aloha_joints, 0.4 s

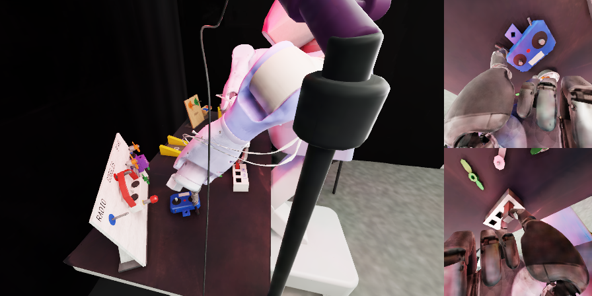R joints 99 -8 -27 97 -127 4 19, 266 133 88, 15 5 -99, 13 -99 -3, 17, tips -48 -76 197, -46 -102 197, -28 -75 101, -8 -76 93, 11 -84 84. L joints 120 -52 -71 85 -138 -39 13, 430 331 56, 32 13 -94, 39 -92 1, 90, tips -61 45 196, -62 151 196, -28 79 96, -7 80 91, 13 87 82. Camera 236 816 597, 12 -82 -55, -99 -15 0
[2.097, -0.912, -1.245, 1.486, -2.407, -0.683, 0.226, 0.92, -0.061, 0.045, 0.196, -0.062, 0.151, 0.196, -0.028, 0.079, 0.096, -0.007, 0.080, 0.091, 0.013, 0.087, 0.082, 1.728, -0.137, -0.480, 1.693, -2.223, 0.071, 0.326, 0.18, -0.048, -0.076, 0.197, -0.046, -0.102, 0.197, -0.028, -0.075, 0.101, -0.008, -0.076, 0.093, 0.011, -0.084, 0.084]

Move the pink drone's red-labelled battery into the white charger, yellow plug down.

[2.097, -0.912, -1.245, 1.486, -2.407, -0.683, 0.226, 0.95, -0.061, 0.045, 0.196, -0.062, 0.151, 0.196, -0.028, 0.079, 0.096, -0.007, 0.080, 0.091, 0.013, 0.087, 0.082, 1.716, -0.131, -0.486, 1.681, -2.232, 0.060, 0.321, 0.11, -0.048, -0.076, 0.197, -0.046, -0.102, 0.197, -0.028, -0.074, 0.101, -0.008, -0.076, 0.093, 0.011, -0.084, 0.084]
